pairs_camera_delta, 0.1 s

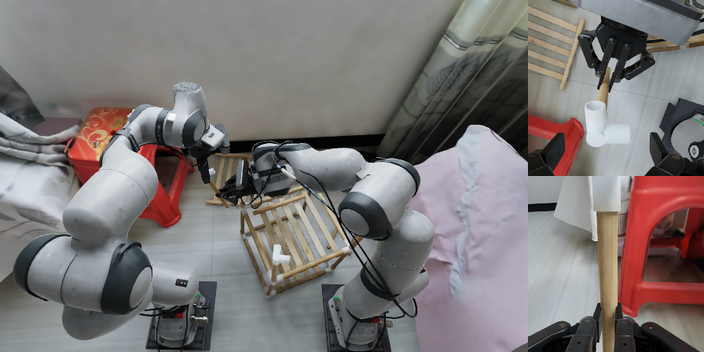R -182 71 1126, -90 23 36, 2 -81 58, 16. L -213 -8 998, -2 65 76, 29 73 -62, 89. Camera 1345, 2 -54 -84

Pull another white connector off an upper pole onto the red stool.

R: position x=+0 y=+0 z=+0 grip=-16 | L: position x=+1 y=+9 z=+10 rotation rx=+0.0 ry=+0.2 rz=-0.6 grip=-40
